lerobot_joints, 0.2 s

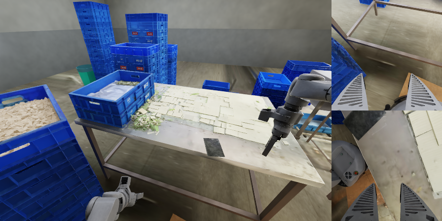R joints 37 -61 -100 -64 17 -45 78, 519 -491 79, -7 7 -99, 72 -69 -10, 67. L joints 67 1 1 -103 0 55 0, 440 230 -220, 50 0 -86, -2 -100 -1, 119. Base. Camera 51 25 624, 84 0 -55, 0 -100 0
{"right_j1.pos": 36.8, "right_j2.pos": -61.3, "right_j3.pos": -100.4, "right_j4.pos": -64.0, "right_j5.pos": 17.5, "right_j6.pos": -44.8, "right_j7.pos": 77.9, "right_grip.pos": 56, "left_j1.pos": 67.3, "left_j2.pos": 0.7, "left_j3.pos": 0.6, "left_j4.pos": -102.6, "left_j5.pos": 0.3, "left_j6.pos": 55.0, "left_j7.pos": -0.2, "left_grip.pos": 99, "forward.pos": 0.0, "left.pos": 0.0, "turn_left.pos": 0.0}

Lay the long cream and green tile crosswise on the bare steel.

{"right_j1.pos": 36.8, "right_j2.pos": -61.3, "right_j3.pos": -100.4, "right_j4.pos": -63.9, "right_j5.pos": 17.4, "right_j6.pos": -44.8, "right_j7.pos": 77.9, "right_grip.pos": 56, "left_j1.pos": 67.3, "left_j2.pos": 0.7, "left_j3.pos": 0.6, "left_j4.pos": -102.6, "left_j5.pos": 0.3, "left_j6.pos": 55.0, "left_j7.pos": -0.2, "left_grip.pos": 99, "forward.pos": 8.8, "left.pos": -4.8, "turn_left.pos": 1.0}
